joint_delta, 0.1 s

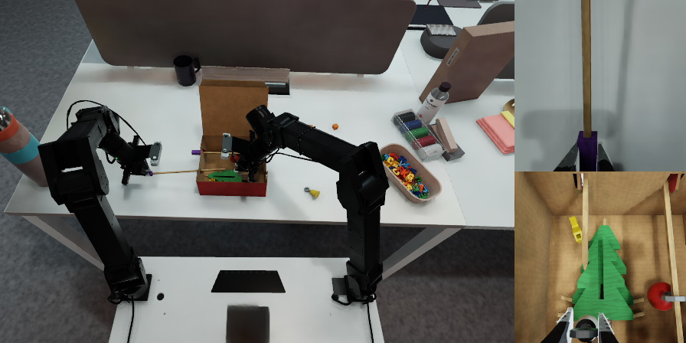R joints 37 115 91 -42 -25 -48, 333 39 92, 2 57 -82, 100 -2 1, 17. L joints 15 109 80 -65 21 107, 335 326 52, 1 -35 -94, -100 1 -1, 11. Camera -182 -1 871, 54 -2 -84, 0 -100 3

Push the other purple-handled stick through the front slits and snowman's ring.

R500504499502500499494 L500500500500500500489
